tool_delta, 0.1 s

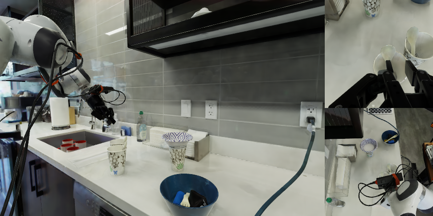R -265 146 810, 67 68 -29, -40 0 -92, 27. Camera 359, 0 9 100, 100 1 0

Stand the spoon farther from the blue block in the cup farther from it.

R499498502500500500499
